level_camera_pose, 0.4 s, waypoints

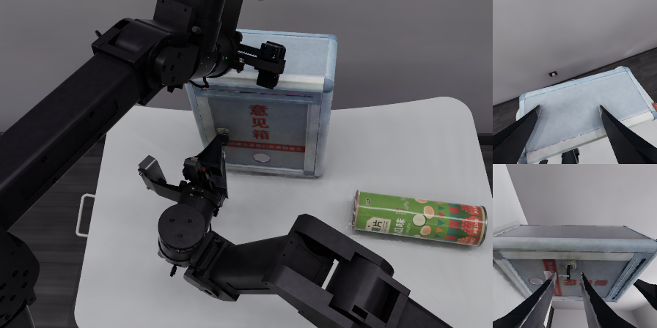R -95 707 415, 29 1 96, -2 -100 1, 36. L -49 554 484, 30 71 64, 91 -1 -41, 88. Camera 845, -6 88 48, 100 7 0
R476677354529501596498400501036 L488639371530571564591499459088

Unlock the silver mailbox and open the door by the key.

R476677356528501596498400501031 L487645368527577558591499459088
